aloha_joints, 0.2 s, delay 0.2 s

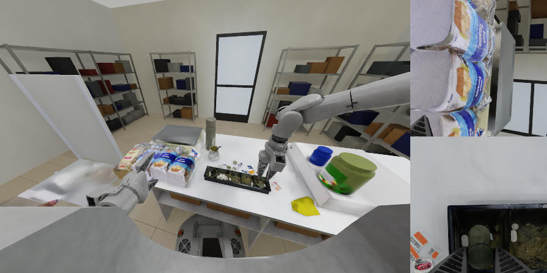R joints 40 -61 -148 -113 -12 27 55, 159 -275 60, -1 1 -100, 28 96 1, 25. L joints 153 -18 -12 -163 -97 21 25, 121 251 187, 93 -1 -36, 36 1 93, 119. Base. Camera -227 25 568, 84 0 -54, 0 -100 -1
[2.673, -0.316, -0.211, -2.853, -1.700, 0.370, 0.440, 0.99, 0.697, -1.073, -2.583, -1.974, -0.205, 0.473, 0.961, 0.21, 0.000, 0.000, 0.000]

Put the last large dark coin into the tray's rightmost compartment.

[2.673, -0.316, -0.212, -2.853, -1.700, 0.370, 0.440, 0.99, 0.681, -1.073, -2.590, -2.010, -0.236, 0.435, 0.948, 0.19, 0.000, 0.000, -0.001]
